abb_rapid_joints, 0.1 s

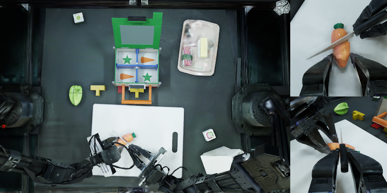R joints 40 38 10 -89 75 136, -142 22 61, 63 75 -22, 77 -64 4, 10. L joints -36 15 35 70 41 -117, -129 74 29, 31 -62 -72, -90 -43 -2, 28. Camera -4 -6 856, 7 -2 -100, 0 -100 2
T_ROB_R: MoveAbsJ [39.6,38.4,10.4,-88.8,74.6,136.0], vmax, fine, tool0;
T_ROB_R: g_MoveTo 9.7;
T_ROB_L: MoveAbsJ [-36.3,15.2,34.6,69.9,41.2,-117.5], vmax, fine, tool0;
T_ROB_L: g_MoveTo 27.8;

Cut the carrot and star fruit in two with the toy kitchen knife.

T_ROB_R: MoveAbsJ [39.8,39.1,10.2,-88.8,74.8,137.1], vmax, fine, tool0;
T_ROB_R: g_MoveTo 0.0;
T_ROB_L: g_MoveTo 16.2;
